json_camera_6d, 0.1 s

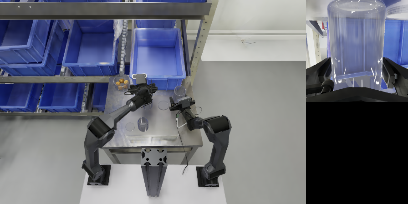R 157 -29 1114, -31 -69 65, -95 26 -17, 72. L -64 -92 1045, -11 -30 95, -99 7 -9, 78. Camera 1004, 0 -55 -84
{"right": {"position": [0.157, -0.029, 1.114], "rotation": [0.049, 0.673, 0.738, -0.950, 0.260, -0.174], "gripper": 0.072}, "left": {"position": [-0.064, -0.092, 1.045], "rotation": [0.037, 0.950, 0.309, -0.994, 0.068, -0.091], "gripper": 0.078}}

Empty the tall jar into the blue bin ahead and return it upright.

{"right": {"position": [0.156, -0.028, 1.119], "rotation": [0.048, 0.680, 0.732, -0.950, 0.258, -0.177], "gripper": 0.079}, "left": {"position": [-0.064, -0.092, 1.045], "rotation": [0.038, 0.950, 0.310, -0.993, 0.069, -0.091], "gripper": 0.079}}
